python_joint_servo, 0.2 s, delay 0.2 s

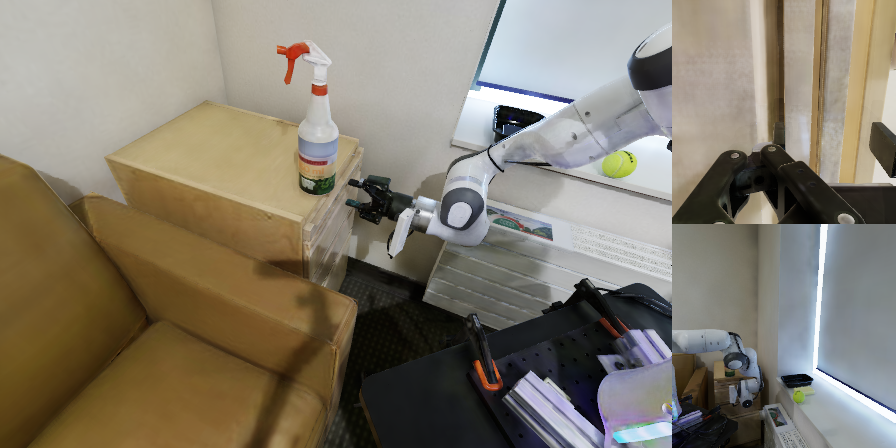R joints -42 88 35 -91 90 124 -90, 657 128 -55, 65 76 1, -1 -1 100, 64. Camera 36 425 482, 67 -28 -69, -33 -94 7
arm.servo_j([-0.732, 1.542, 0.604, -1.580, 1.565, 2.158, -1.570])
arm.gripper.move(0.064)

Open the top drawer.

arm.servo_j([-0.702, 1.526, 0.565, -1.581, 1.594, 2.136, -1.563])
